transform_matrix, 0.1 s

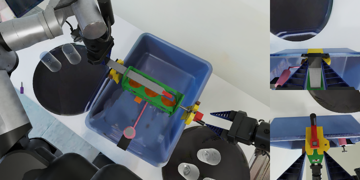R 430 -162 194, -8 74 -67, -100 -8 2, 44. L 393 305 218, -1 0 -100, 100 7 -1, 30. Camera 190 22 935, 23 16 -96, 57 -82 0
right matrix: 0.040 -0.996 -0.076 0.430 -0.672 -0.083 0.736 -0.162 -0.740 0.022 -0.673 0.194; gripper: 0.044
left matrix: -0.065 0.998 -0.007 0.393 0.998 0.065 0.001 0.305 0.001 -0.007 -1.000 0.218; gripper: 0.030

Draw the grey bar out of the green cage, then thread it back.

right matrix: 0.039 -0.996 -0.075 0.431 -0.672 -0.082 0.736 -0.162 -0.739 0.022 -0.673 0.194; gripper: 0.045
left matrix: -0.070 0.998 -0.008 0.391 0.998 0.070 0.001 0.331 0.002 -0.007 -1.000 0.219; gripper: 0.000
